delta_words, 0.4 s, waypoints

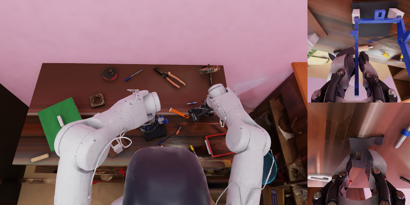R 307 1097 490, -5 99 12, -38 -13 92, 25. L -23 965 350, -1 100 1, 95 1 31, 6. Camera 1111, 1 90 45, 100 -1 0

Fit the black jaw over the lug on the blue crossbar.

R down 2 near 2 tipaway 0 close 25 L up 13 close 6
